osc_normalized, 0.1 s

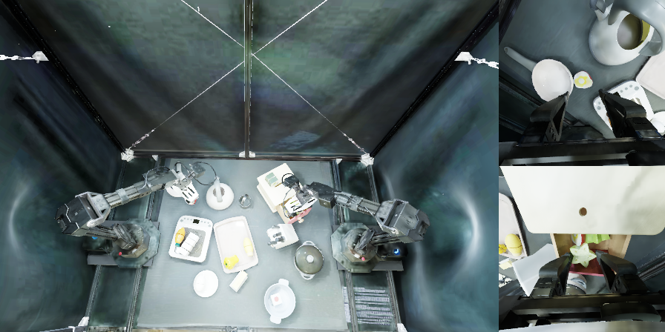R 133 -210 76, -6 17 -98, 50 -85 -18, 44. L 196 254 93, 8 -7 -99, -68 -74 0, 60. Camera -219 -10 1237, 44 0 -90, 2 -100 1

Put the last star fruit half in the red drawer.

[0.007, -0.012, -0.010, -0.060, -0.041, 0.003, 1.00, 0.004, -0.002, -0.002, 0.003, 0.000, -0.118, -0.98]
